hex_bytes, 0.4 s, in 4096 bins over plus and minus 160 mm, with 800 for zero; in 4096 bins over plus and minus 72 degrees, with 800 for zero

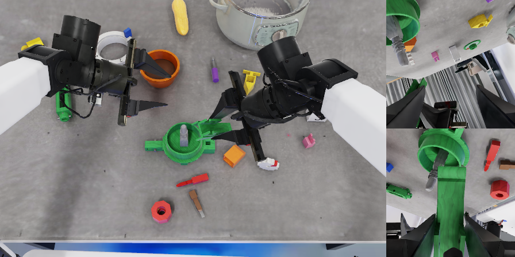R 47 543 283, -69 73 1, 26 25 -93, 28. L -50 535 367, 86 50 11, 10 -36 93, 55. Camera 706, 1 89 46, 100 -2 0

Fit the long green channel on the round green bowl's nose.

6EF5487A38BE694738FFF77B9387377196A08C1976
